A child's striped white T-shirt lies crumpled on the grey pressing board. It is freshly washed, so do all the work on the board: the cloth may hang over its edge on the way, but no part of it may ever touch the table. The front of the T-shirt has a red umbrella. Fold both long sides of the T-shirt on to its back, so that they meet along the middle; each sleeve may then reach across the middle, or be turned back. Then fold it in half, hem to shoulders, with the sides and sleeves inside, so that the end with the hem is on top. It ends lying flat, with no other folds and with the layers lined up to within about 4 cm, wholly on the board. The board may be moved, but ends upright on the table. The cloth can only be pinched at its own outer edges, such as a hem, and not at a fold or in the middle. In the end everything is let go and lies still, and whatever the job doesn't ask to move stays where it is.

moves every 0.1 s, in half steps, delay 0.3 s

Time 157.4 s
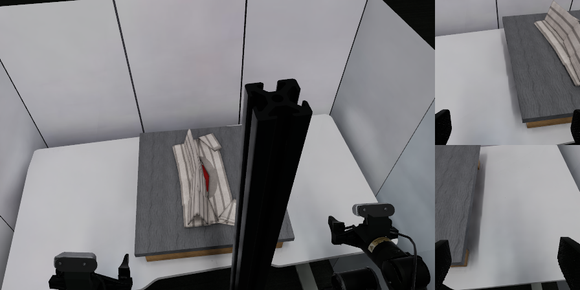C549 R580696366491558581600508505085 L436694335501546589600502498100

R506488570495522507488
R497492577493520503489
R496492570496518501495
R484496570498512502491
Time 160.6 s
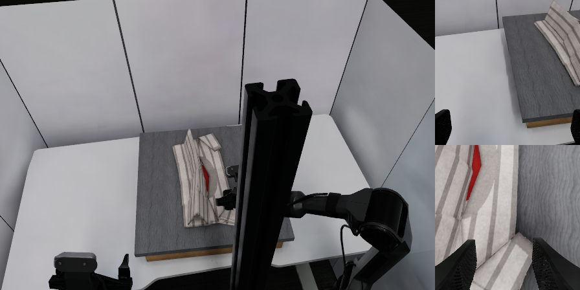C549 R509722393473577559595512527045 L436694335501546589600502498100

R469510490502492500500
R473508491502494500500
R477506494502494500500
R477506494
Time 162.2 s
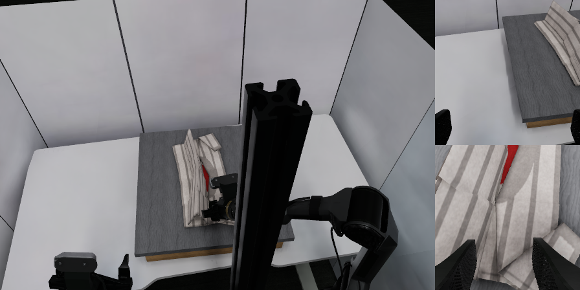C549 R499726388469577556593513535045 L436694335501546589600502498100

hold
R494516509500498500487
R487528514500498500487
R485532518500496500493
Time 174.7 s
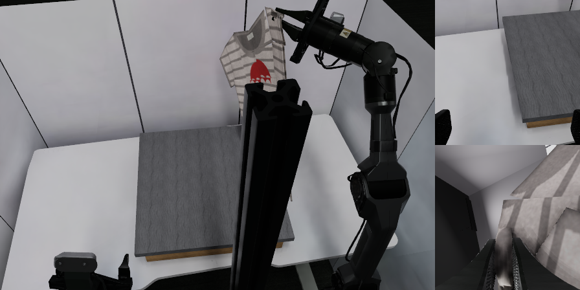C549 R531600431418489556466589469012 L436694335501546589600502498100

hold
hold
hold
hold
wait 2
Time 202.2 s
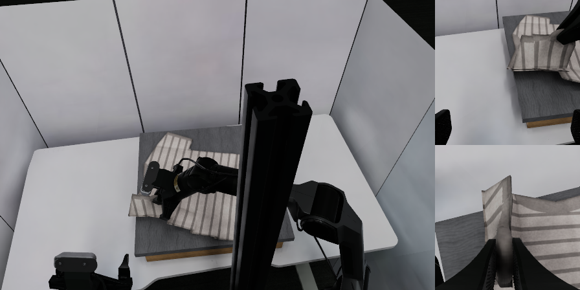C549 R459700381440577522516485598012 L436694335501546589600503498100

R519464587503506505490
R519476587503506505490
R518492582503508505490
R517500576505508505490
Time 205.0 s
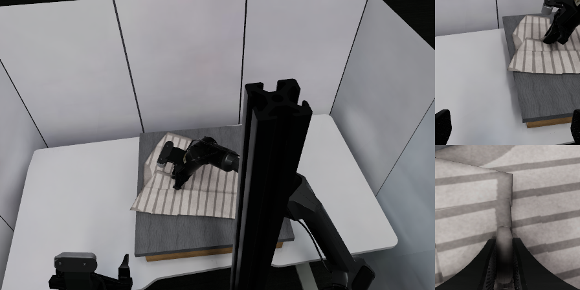C549 R464736421455586525528488595012 L436694335501546589600503498100

R507468530507504505490
R507468530507504505490
R506470525507504505490
R503472517505502505490
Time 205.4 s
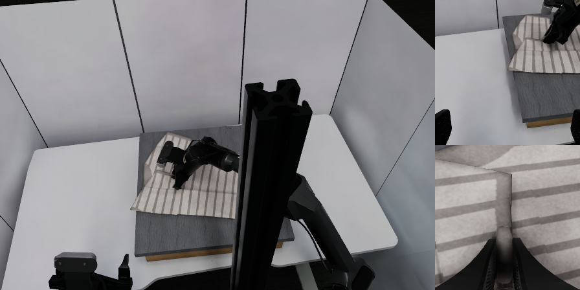C549 R464736422455585525529487595012 L436694335501546589600503498100

R497474508503500505490
R494476501
R494482497
R497488495
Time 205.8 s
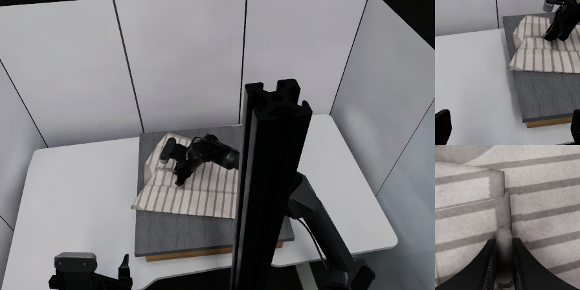C549 R466735425455585528531485594012 L436694335501546589600503498100

R499492496
R499494496
R499498496
hold
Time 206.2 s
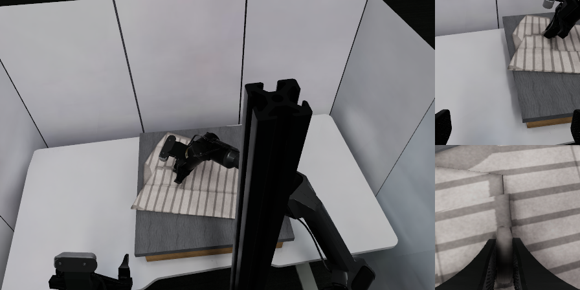C549 R465733426454584529531485594012 L436694335501546589600503498100

hold
hold
R500502498500500500523
R500500498500500500523
R502502498500500500516
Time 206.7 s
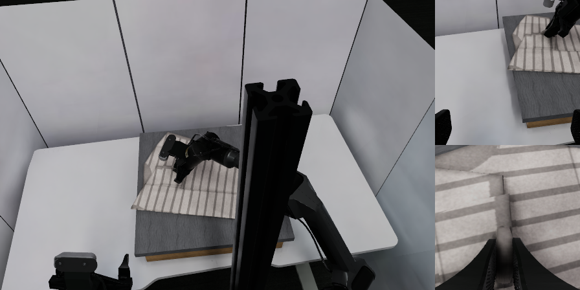C549 R465733426453584529531485594012 L436694335501546589600503498100

R502504500
R502506500
R500504500
hold
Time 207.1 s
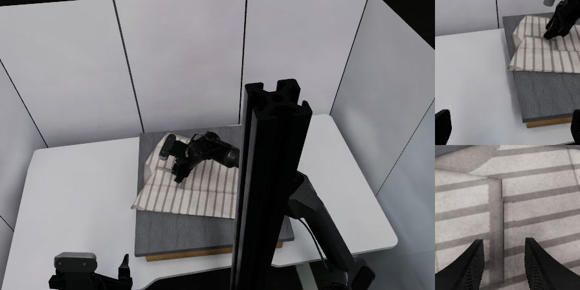C549 R465732426453584529531485594033 L436694335501546589600503498100

hold
hold
hold
hold
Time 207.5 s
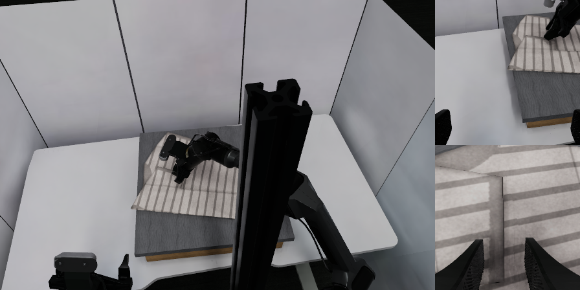C549 R465732426454584529531485594033 L436694335501546589600503498100

R519480505500498500500
R541460509498496498500
R561462523499494496511
R577474538497494493511
R567492532495494491506
R567508532494492491511
R569510533494490491510
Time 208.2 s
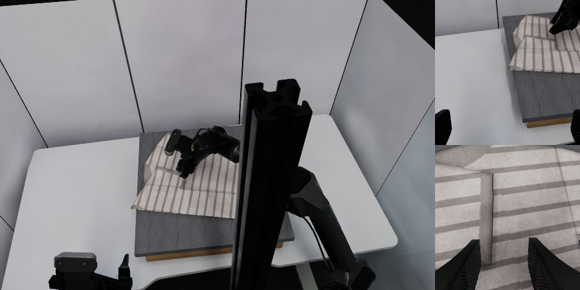C549 R472726429453583528528484595043 L436694335501546589600503498100

R565508532495488493505
R571508535495488495507
R571508535494488497507
R567508532494488497500
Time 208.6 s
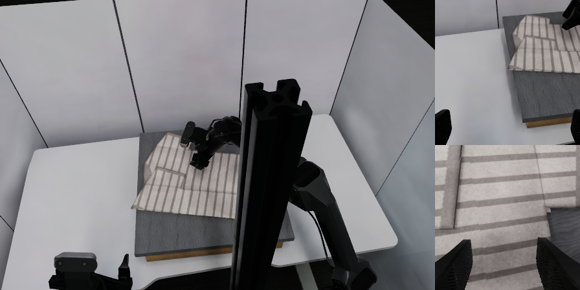C549 R483728436455586524523485596053 L436694335501546589600503498100

R547506519494490497500
R538506513494490497500
R534510512494492497500
R531512508494492497500
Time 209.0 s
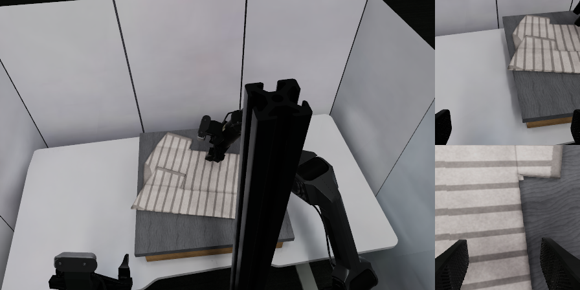C549 R495728442454586521519486597059 L436694335501546589600503498100

R529510507496492499500
R527510507496494499500
R522510504494494499500
R518512501494496499500
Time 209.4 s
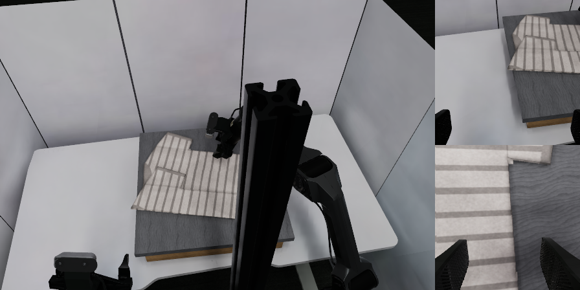C549 R499728444453586519515486598059 L436694335501546589600503498100

R518512499494496497500
R518510501494496497500
R516510501494496499500
R511510498494496499500
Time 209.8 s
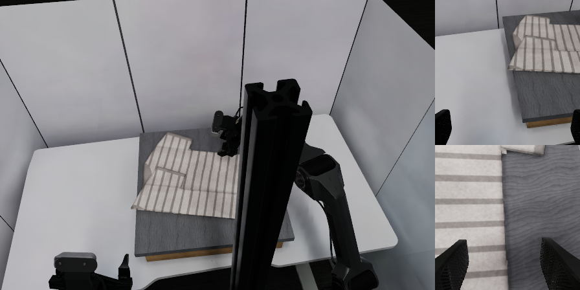C549 R502728446452586518513486598059 L436694335501546589600503498100

R507510497494498499500
R503508494
R503508494
R503508494
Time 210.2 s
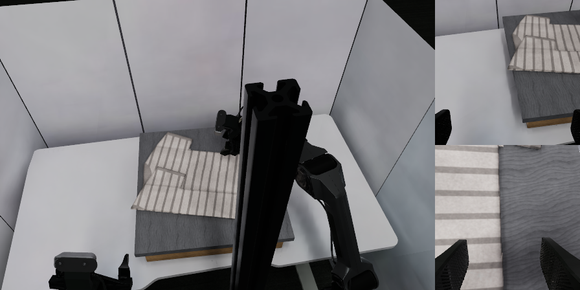C549 R504728447452586517512487598059 L436694335501546589600503498100

R503508494
R503506496
R500504498
hold
hold
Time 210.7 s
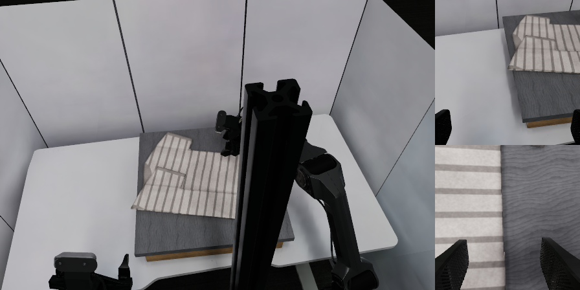C549 R504729446453587515511489599059 L436694335501546589600503498100

hold
R484512501500498500484
R469524501500498500484
R471524501500498500492
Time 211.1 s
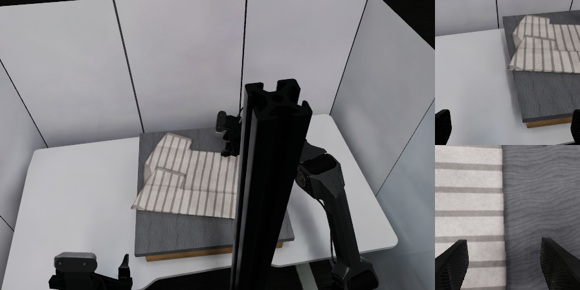C549 R504729446453587515511489599059 L436694335501546589600503498100

R470524499500498500485
R468520498502498500485
R469516501502498500492
R475510502
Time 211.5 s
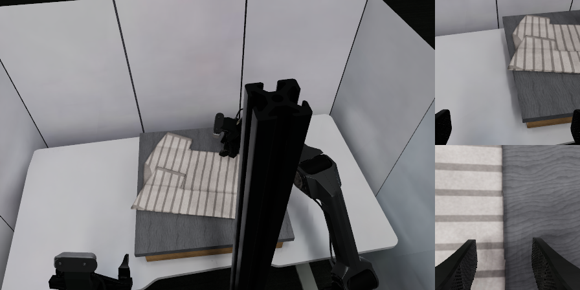C549 R502733447453587514510490599037 L436694335501546589600503498100

R483510503
R487512502
R487514502
R486516501504500501494
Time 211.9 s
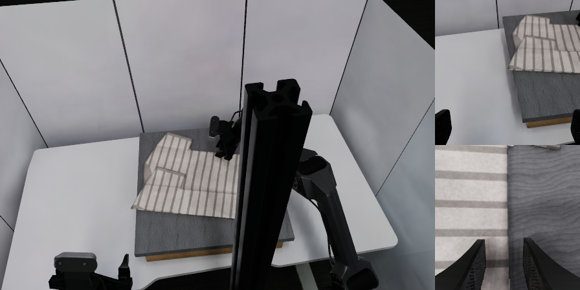C549 R499736447453587513509491599030 L436694335501546589600503498100

R488518500504500501494
R488520500
R492518501502500498475
R494518499502500498475
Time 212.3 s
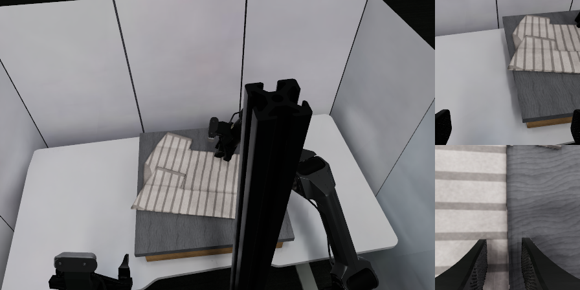C549 R498737447452587513510490599025 L436694335501546589600503498100

R495518495500498498488
R495516495500498498488
R495516495500498498488
R495516495
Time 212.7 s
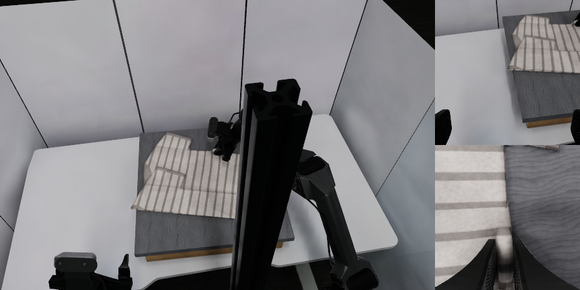C549 R497737447452586514510489599012 L436694335501546589600503498100

R495516495
R495516495
R497514495
R497514495
R497514495
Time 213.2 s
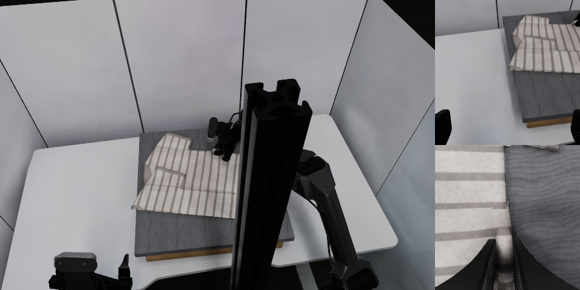C549 R497737448452586515510488599012 L436694335501546589600503498100

R499514494
R499512494
R499512496
R499512494
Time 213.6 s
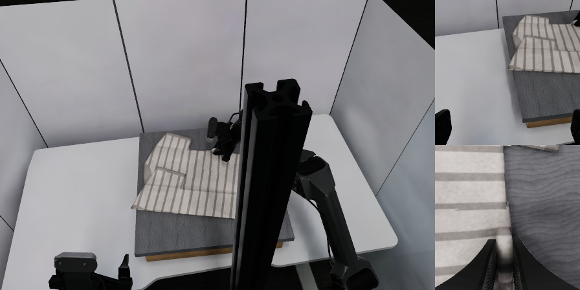C549 R497737448451586516510488599012 L436694335501546589600503498100

R499512494
R499512496
R501512496
R501510496
R501510496
R501510496
R501510496
R501510496
R500468488507500497490
R499428482517500497490
R497392471523500496490
R497356471531500499490
R497332471538502505490
R498326467539504507490
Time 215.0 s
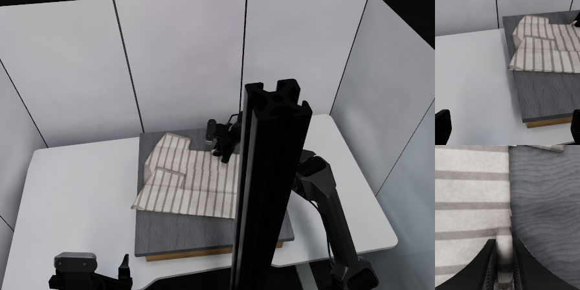C549 R496736443455588517507484599012 L436694335501546589600503498100

R498354455537504507490
R500378445535506506490
R500400453531506508490
R500424451529506509490
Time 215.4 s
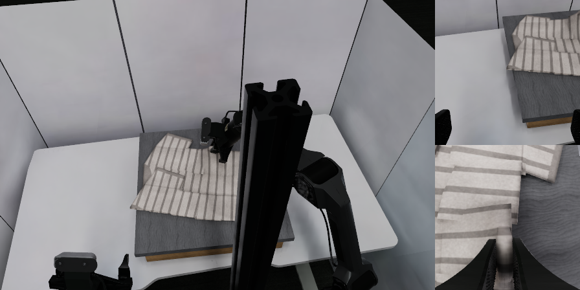C549 R494718435457585529505470595012 L436694335501546589600503498100

R500440445531504510490
R499448449529504509490
R497468459528502511490
R499482469527502511490
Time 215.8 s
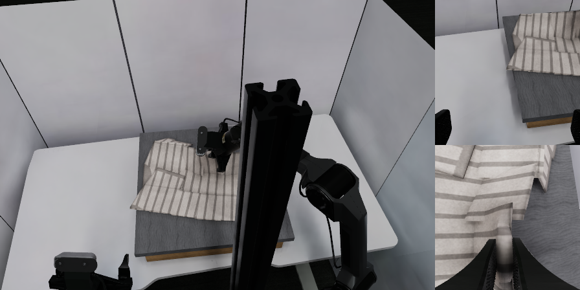C549 R494714424459583538504460592012 L436694335501546589600503498100

R498490475524502512490
R497472491520504514490
R498470502518504513490
R500472510516502513490
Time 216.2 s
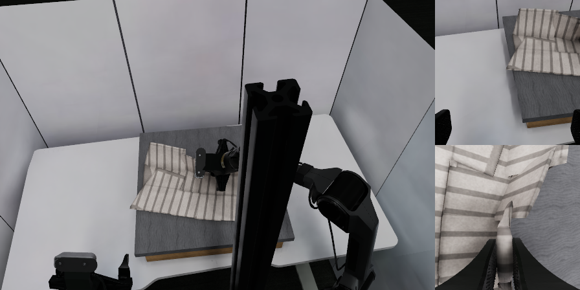C549 R493720414460580545502451587012 L436694335501546589600503498100

R498474510514502513490
R498472510514500513490
R496470511512502512490
R496470513510502510490
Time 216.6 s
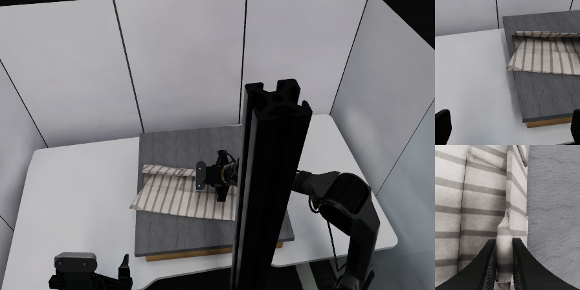C549 R494725411460577549501446584012 L436694335501546589600503498100

R498472512510502510490
R500476512508502510490
R500480512508502510490
R502480513507504507490
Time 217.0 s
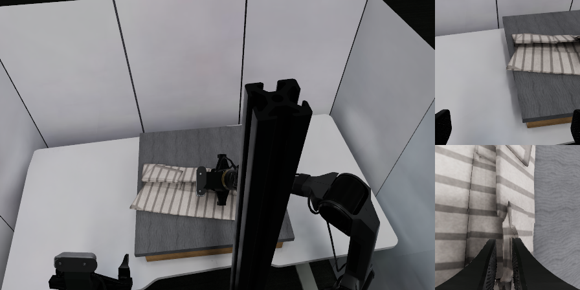C549 R493727410458575552500443582012 L436694335501546589600503498100

R502478513505506507490
R502476513503506507490
R504474513503506507490
R504474513503506507490
